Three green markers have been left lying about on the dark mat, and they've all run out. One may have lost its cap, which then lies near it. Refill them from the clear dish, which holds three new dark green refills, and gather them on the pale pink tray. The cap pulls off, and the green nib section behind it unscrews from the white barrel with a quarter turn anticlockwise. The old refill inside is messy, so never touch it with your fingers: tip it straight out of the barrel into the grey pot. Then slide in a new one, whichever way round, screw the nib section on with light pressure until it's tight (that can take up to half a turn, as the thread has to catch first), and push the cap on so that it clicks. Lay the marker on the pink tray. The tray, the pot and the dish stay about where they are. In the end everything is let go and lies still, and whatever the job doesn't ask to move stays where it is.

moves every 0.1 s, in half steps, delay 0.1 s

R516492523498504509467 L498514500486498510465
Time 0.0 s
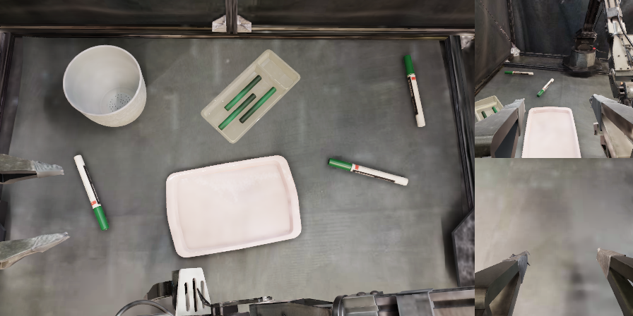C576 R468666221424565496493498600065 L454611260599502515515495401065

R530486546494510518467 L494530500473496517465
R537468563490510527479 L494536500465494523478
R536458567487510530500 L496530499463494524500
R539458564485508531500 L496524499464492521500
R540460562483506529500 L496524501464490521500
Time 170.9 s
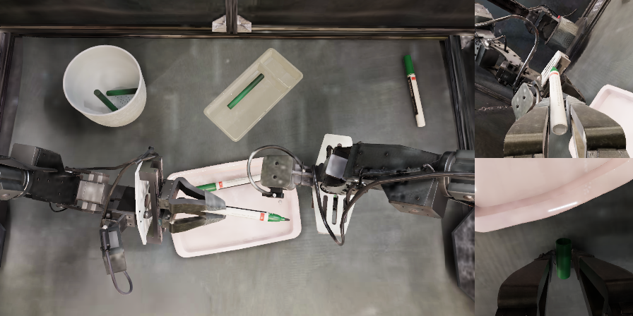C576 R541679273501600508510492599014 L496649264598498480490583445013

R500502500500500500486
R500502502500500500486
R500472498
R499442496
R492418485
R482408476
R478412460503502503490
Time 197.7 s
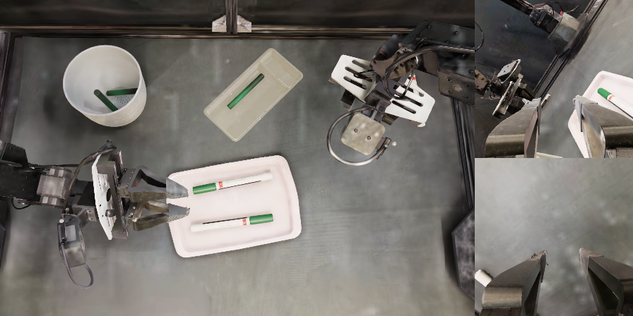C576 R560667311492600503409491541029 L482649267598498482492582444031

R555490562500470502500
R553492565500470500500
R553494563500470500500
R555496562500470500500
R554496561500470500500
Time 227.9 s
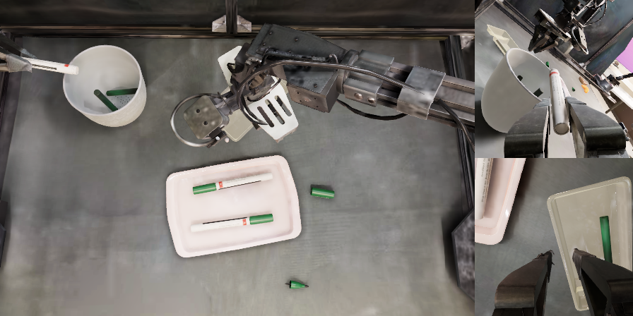C576 R512666310495600507440492579017 L423643318599498484487430430013

R486486557501486504500
R485486555500486502500
R488486544501490504500
R492492535499490504500
R491498529501490504500
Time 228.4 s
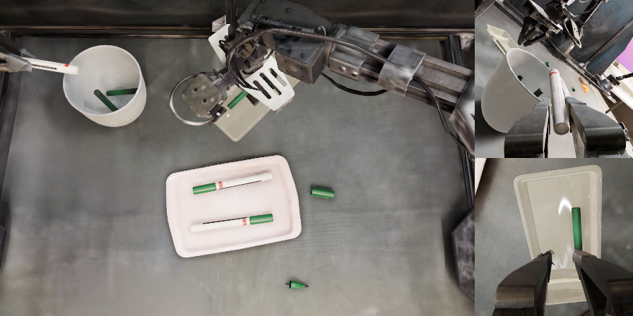C576 R510666317494600506432492572017 L423643318599498484487430430013

R492500527501492504500
R492498525501494504500
R493498522501494504500
R494498524501494504500
R496496524501494504500
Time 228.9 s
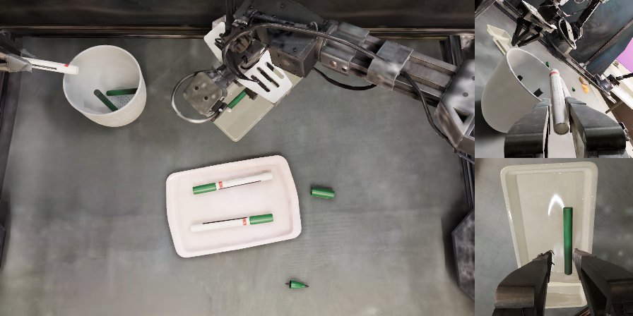C576 R509670321494600505426492567017 L423643318599498484487430430013

R497494521501496504500
R498490517
R497484513
R497484511
R497484511
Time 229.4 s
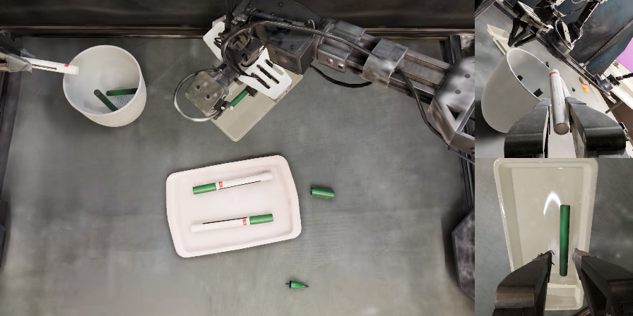C576 R509671322494600505425492565017 L423643318599498484487430430013

R495484512
R498486509
R499490504
R499492502
R498492500
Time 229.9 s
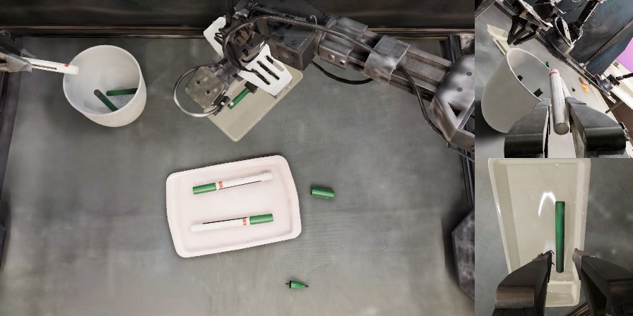C576 R508669323493600505425491566017 L423643318599498484487430430013

R499494502
R498494500
R499494502
R500496500
R499496502
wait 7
R506502499505500505500 L506494500504500516490
R512506499509500510500 L510488499508500531490
R520514497511500512500 L514482499511500543490
R524520496513500511500 L519482495509502545490
R516524498508500506500 L521484493510502547490
